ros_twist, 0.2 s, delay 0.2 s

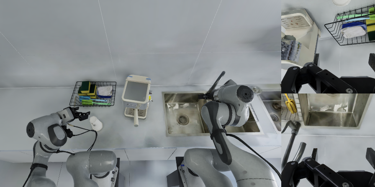R 349 -364 395, 50 0 -87, -2 100 -1, 88. L 317 414 303, 62 -37 -69, 44 89 -8, 88. Camera -135 48 1194, 54 0 -84, -2 -100 -1

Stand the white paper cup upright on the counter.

right_twist: {linear: {x: 0.000, y: 0.000, z: 0.000}, angular: {x: 0.00, y: 0.00, z: 0.00}}
right_gripper: {position: 0.088}
left_twist: {linear: {x: -0.033, y: 0.062, z: -0.094}, angular: {x: -0.21, y: -0.22, z: -0.38}}
left_gripper: {position: 0.088}
